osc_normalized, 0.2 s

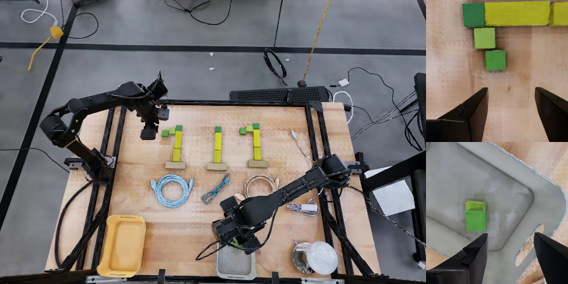R -202 -73 108, -7 11 -99, 86 51 0, 38. L 190 247 98, -1 -14 -99, -100 -1 1, 37. Camera -298 11 1043, 41 0 -91, 2 -100 1

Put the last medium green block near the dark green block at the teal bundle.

[-0.121, -0.105, 0.001, 0.014, -0.010, 0.218, 0.08, 0.000, 0.000, 0.000, 0.000, 0.000, 0.000, 0.09]
